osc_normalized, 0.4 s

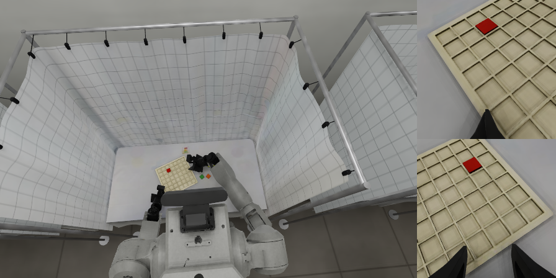R 497 60 48, 8 72 -69, 99 -16 -5, 43. L 357 239 19, 78 -13 -62, -24 -96 -11, 0. Camera 37 -30 1355, 44 -3 -90, -7 -100 0

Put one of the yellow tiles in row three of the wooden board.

[0.009, -0.274, 0.002, 0.066, 0.006, -0.278, 0.01, 0.000, 0.000, 0.000, 0.000, 0.000, 0.000, 1.00]
